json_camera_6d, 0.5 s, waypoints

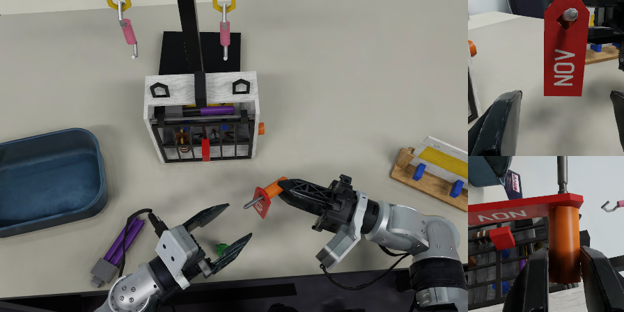R 71 46 600, -94 -33 3, 16 -52 -84, 17. L 0 97 610, 81 -53 25, 58 74 -34, 50. Camera 709, 0 -41 -91
{"right": {"position": [0.071, 0.046, 0.600], "rotation": [-0.292, 0.787, -0.543, 0.158, -0.521, -0.839], "gripper": 0.017}, "left": {"position": [0.000, 0.097, 0.610], "rotation": [0.005, -0.421, -0.907, 0.583, 0.738, -0.339], "gripper": 0.050}}

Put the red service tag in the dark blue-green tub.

{"right": {"position": [0.071, 0.046, 0.601], "rotation": [-0.292, 0.787, -0.543, 0.157, -0.521, -0.839], "gripper": 0.000}, "left": {"position": [0.035, 0.077, 0.623], "rotation": [-0.078, -0.368, -0.926, 0.583, 0.737, -0.342], "gripper": 0.050}}
